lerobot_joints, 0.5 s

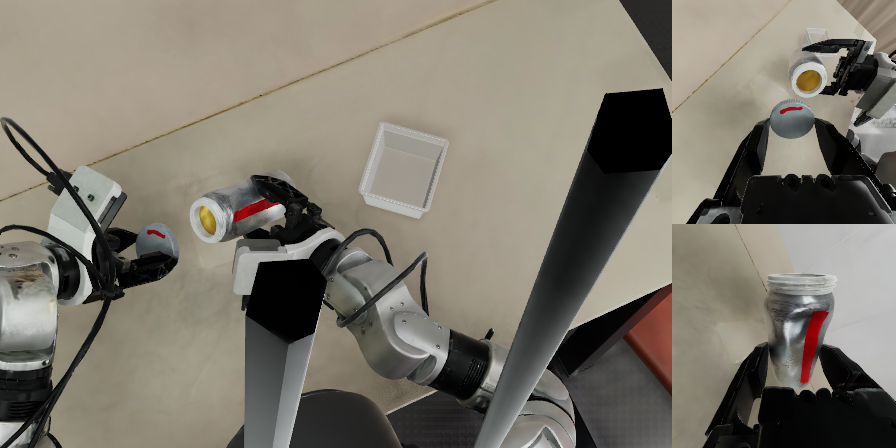R joints -28 -24 32 -24 -32 43 24, 363 -39 103, 86 39 -34, 49 -42 76, 53. L joints -70 44 -25 9 -22 81 -68, 340 74 143, 18 -67 -72, -78 -54 32, 50. Camera -20 19 1078, 32 -12 -94, -36 -93 0
{"right_j1.pos": -27.6, "right_j2.pos": -23.9, "right_j3.pos": 32.5, "right_j4.pos": -23.7, "right_j5.pos": -32.4, "right_j6.pos": 43.3, "right_j7.pos": 24.0, "right_grip.pos": 62, "left_j1.pos": -69.7, "left_j2.pos": 44.0, "left_j3.pos": -24.7, "left_j4.pos": 9.1, "left_j5.pos": -21.8, "left_j6.pos": 81.2, "left_j7.pos": -68.1, "left_grip.pos": 58}

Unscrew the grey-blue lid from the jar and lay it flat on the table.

{"right_j1.pos": -19.0, "right_j2.pos": -37.5, "right_j3.pos": 17.5, "right_j4.pos": -24.1, "right_j5.pos": -24.9, "right_j6.pos": 28.3, "right_j7.pos": 23.2, "right_grip.pos": 14, "left_j1.pos": -80.4, "left_j2.pos": 34.3, "left_j3.pos": -49.5, "left_j4.pos": 21.8, "left_j5.pos": -13.6, "left_j6.pos": 79.6, "left_j7.pos": -68.4, "left_grip.pos": 10}
